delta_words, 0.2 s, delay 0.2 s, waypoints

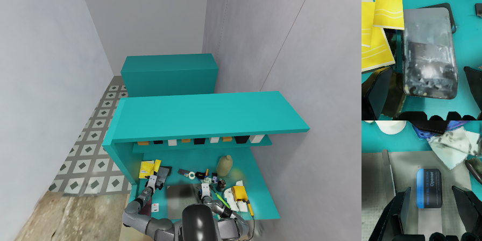R 151 1087 312, -4 78 63, 100 0 6, 48. L -178 1072 374, 26 68 69, 94 -2 -33, 81. Camera 1131, 0 74 67, 100 1 0

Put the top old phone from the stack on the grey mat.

R right 0 tipaway 0 open 1 L right 2 near 1 tipnear 1 ccw 1 tipright 2 open 1
